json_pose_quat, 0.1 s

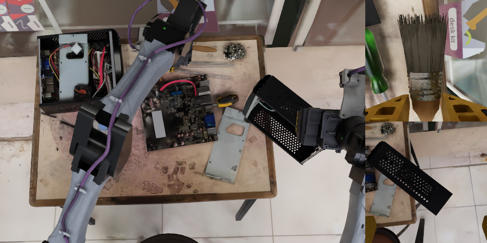R 280 -280 300, 48 -1 -88, 0 -100 1, 93. L 532 12 43, 40 -3 -92, 92 -7 40, 25. Camera 54 -22 1052, 27 1 -96, 6 -100 0
{"right": {"position": [0.280, -0.280, 0.300], "rotation": [0.004, 0.969, 0.000, 0.245], "gripper": 0.093}, "left": {"position": [0.532, 0.012, 0.043], "rotation": [0.150, 0.717, 0.666, 0.137], "gripper": 0.025}}

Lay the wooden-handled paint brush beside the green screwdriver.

{"left": {"position": [0.539, 0.006, 0.026], "rotation": [0.154, 0.716, 0.661, 0.161], "gripper": 0.000}}
